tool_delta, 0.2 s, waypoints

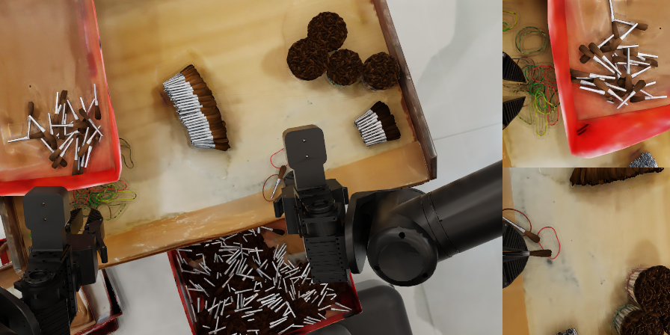R 87 1007 28, -6 94 33, 98 -1 20, 4. L -236 1002 -33, 0 91 42, 100 0 0, 14. Camera 1062, 1 100 5, 100 -1 0

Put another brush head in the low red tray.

R466472487508501481496 L500500500500500500501
